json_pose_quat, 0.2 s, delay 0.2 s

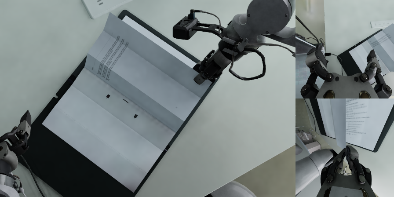R 364 -176 112, -10 61 -78, 34 -72 -61, 1. L 459 247 235, 80 -11 -58, -12 -99 3, 121. Camera 241 28 929, 17 -9 -98, -48 -88 0
{"right": {"position": [0.364, -0.176, 0.112], "rotation": [0.329, -0.927, -0.180, -0.011], "gripper": 0.001}, "left": {"position": [0.459, 0.247, 0.235], "rotation": [0.039, 0.888, -0.048, 0.455], "gripper": 0.121}}

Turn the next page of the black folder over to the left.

{"right": {"position": [0.335, -0.113, 0.162], "rotation": [0.265, -0.942, -0.195, -0.065], "gripper": 0.000}}
